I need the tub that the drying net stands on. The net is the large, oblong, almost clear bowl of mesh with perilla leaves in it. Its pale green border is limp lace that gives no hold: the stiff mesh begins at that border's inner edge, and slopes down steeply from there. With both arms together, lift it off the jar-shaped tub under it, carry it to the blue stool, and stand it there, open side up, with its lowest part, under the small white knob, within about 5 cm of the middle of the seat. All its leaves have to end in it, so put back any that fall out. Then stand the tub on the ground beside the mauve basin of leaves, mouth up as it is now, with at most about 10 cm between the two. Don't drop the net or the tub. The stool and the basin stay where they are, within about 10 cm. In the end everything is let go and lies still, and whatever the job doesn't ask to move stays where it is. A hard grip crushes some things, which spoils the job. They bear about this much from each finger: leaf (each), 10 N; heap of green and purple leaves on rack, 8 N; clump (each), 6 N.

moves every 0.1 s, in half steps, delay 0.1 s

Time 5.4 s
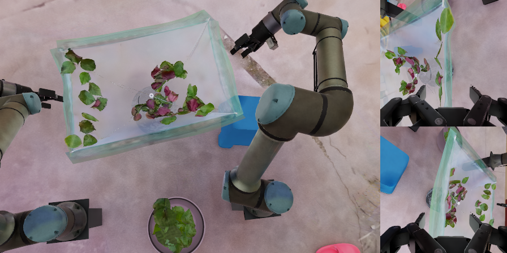C572 R569748411443577471430436470087 L382770358561578511423562487087

R485522506494498503500
R494504503
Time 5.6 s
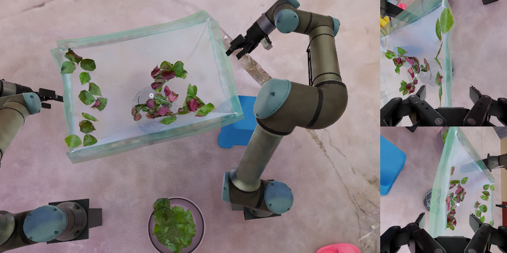C572 R567752412442575467431434471087 L382770358561578511423562487087

hold
hold
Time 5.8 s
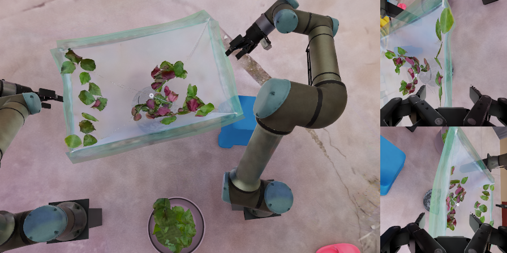C572 R566752413442574467431434471087 L382770358561578511423562487087

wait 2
R493508497 L506508501
R489518492 L512516502
R484524488 L518524501
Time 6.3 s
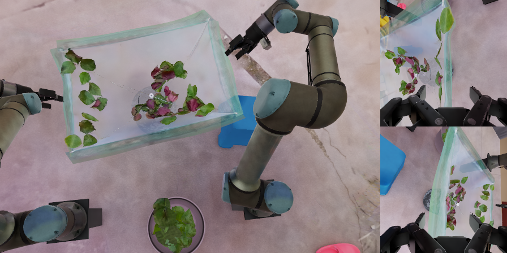C572 R566753413442575467431434471087 L383771358561578511423562487087

R482522488 L518524501
R482520490 L520524501
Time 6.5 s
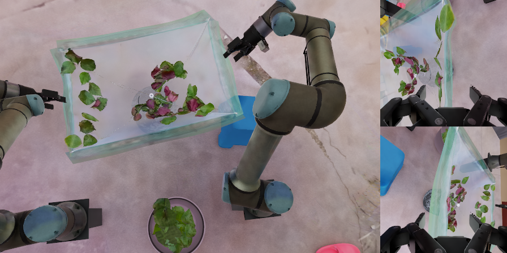C572 R564756411442574467431433471087 L384773358561578511423562487087

R482520490 L521524503
R482520490 L521524503
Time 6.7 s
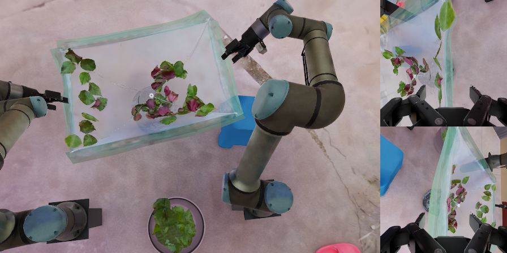C572 R563757411442574467431433471087 L386775359561578511423562487087

R482520488 L519524503
R482522488 L519524503
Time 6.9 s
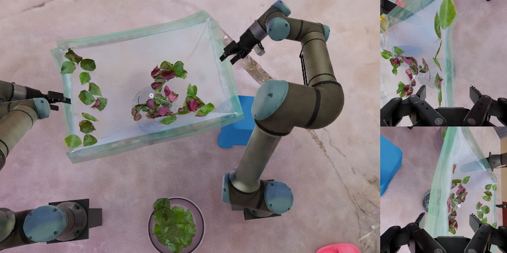C572 R561760410442574467431433471087 L388778359561578511423562487087

R482520488 L519526503
R482520488 L520524501
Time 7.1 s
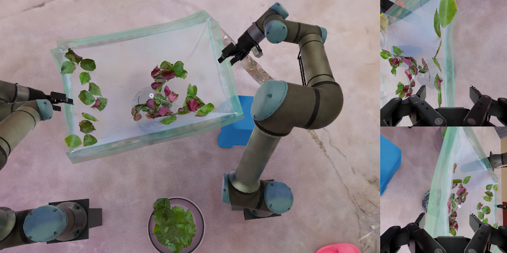C572 R559762409442574467431433471087 L390780359561578511423562487087

R484520490 L518524501
R487516492502500500491 L516518502500500500491
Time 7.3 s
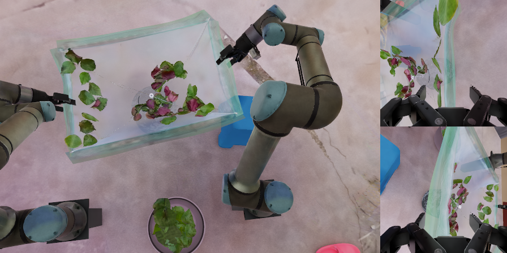C572 R558764408442574467431433471087 L391782359561578511423562487087

R489512493502500500491 L512516502500500500491
R489512492500500500483 L512514502500500500483
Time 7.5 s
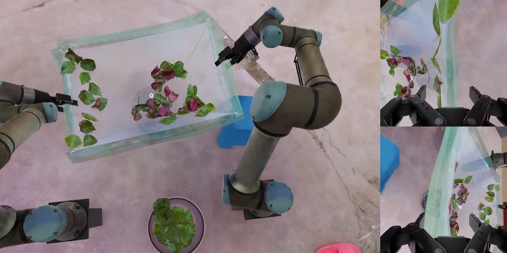C572 R557766407442575467431434471082 L393784360561578511423562487083

R489512492500500500491 L512516502498500500491
R489512493500500500479 L510514503498500500479
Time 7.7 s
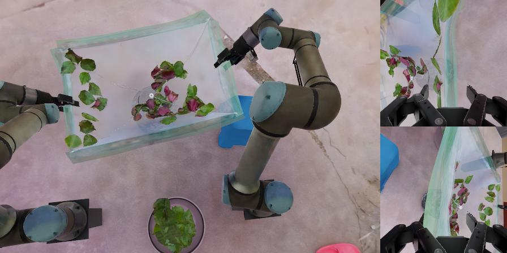C572 R556767407442575467431434471074 L394785360561578511423562486074

R491510495500500500487 L508512501500500500487
R493506497500500500460 L504508501500500500460
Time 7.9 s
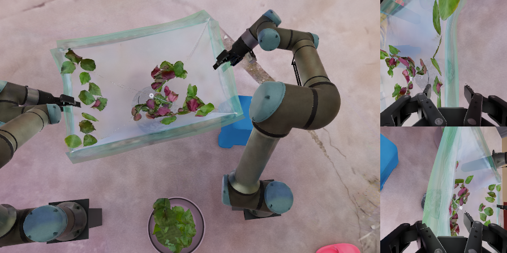C572 R555768406442575467431434471063 L395786360561578510423562486063

R495504497500500500460 L504506499500500500460
R498504498500500500460 L502502502500500500460
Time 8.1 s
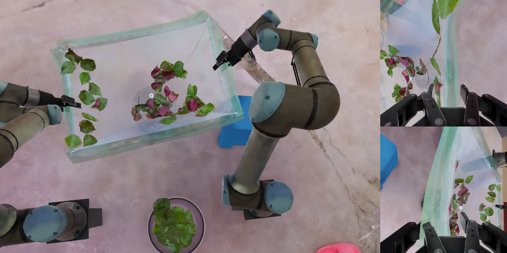C572 R554769406442575467431434471047 L395787360561578510423562486048

R500502498500500500460 L502500502500500500460
R500500498500500500475 L502500500500500500474
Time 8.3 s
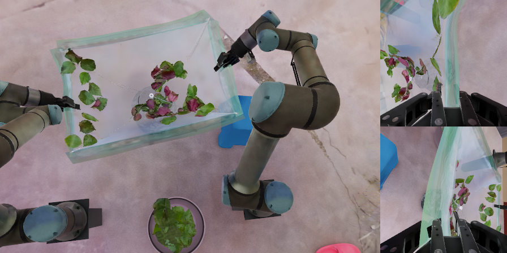C572 R554769406442575468431434471021 L395787360561578511423562486026

R497500496500500500483 L502498500500502500474
R498500498500500500483 L502498502500502500474
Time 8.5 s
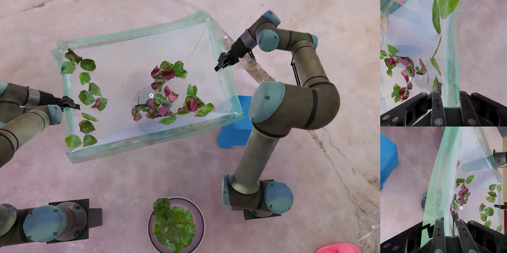C572 R554769406442575468431434471016 L395788360561578510423562486026

R498500498500500500483
hold
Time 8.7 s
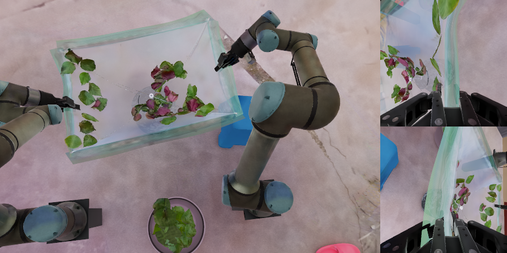C572 R554769406442575468431434471016 L395788360561578510423562486026

hold
R498492498 L502492502
R498484498 L502484502
R498470498 L502468502
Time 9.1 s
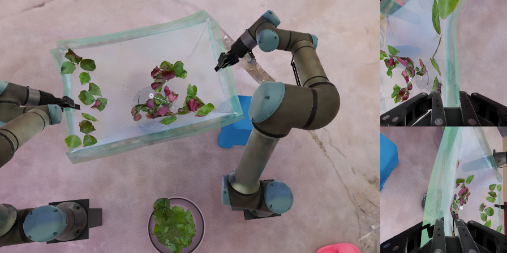C572 R554769406442575468431434471016 L395787360561578510423562486026

R498458498 L501458504
R498458498 L501458504
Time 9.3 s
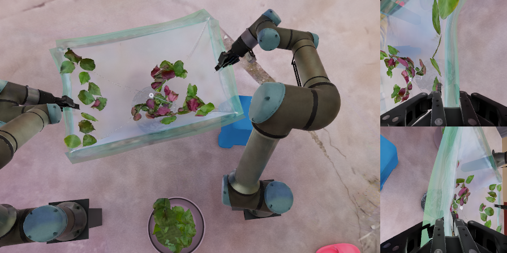C572 R554766406442575467431434471016 L395785360561578510423562486026

R498466498 L501466504
R498480500 L501480504
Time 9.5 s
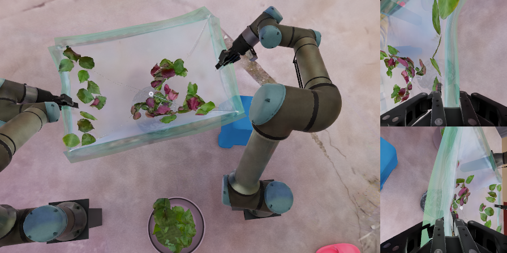C572 R554763406442575468431434471016 L395781360561578509423562486026

R498490500 L501488504
R498496500 L500494502
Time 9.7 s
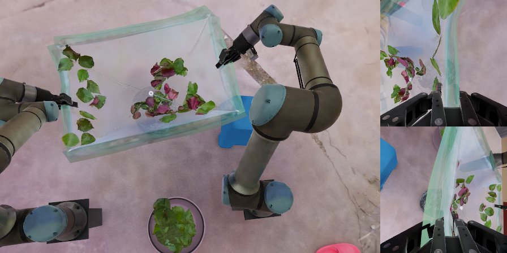C572 R554761406442575467431434471016 L395780360561578510423562486026

L502494502
L502496502
L502496502
L500496502
L500496502
R508490499 L512490500
R518484497 L520482501
R536470495 L540470498
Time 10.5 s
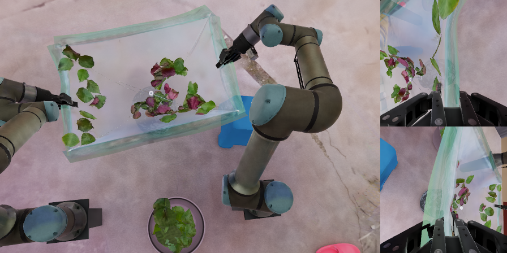C572 R555761406442575467431434471016 L396779360561578510423562486026

R546462496 L550462499
R564452493 L566452497
